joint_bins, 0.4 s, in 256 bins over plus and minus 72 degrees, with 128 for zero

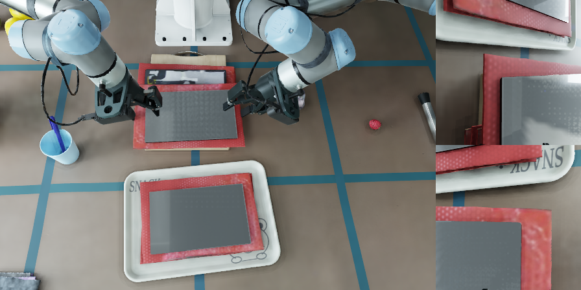R joints 35 -63 98 -72 118 70, 428 -135 80, 0 26 -97, 0 -97 -26, 66. L joints -35 -133 -90 48 -236 92, 428 103 90, 0 -64 -77, 1 -77 64, 61. Camera 850 2 799, -41 7 -91, 6 100 5

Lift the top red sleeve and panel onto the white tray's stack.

131 132 122 128 130 125 190 125 125 134 125 131 128 175
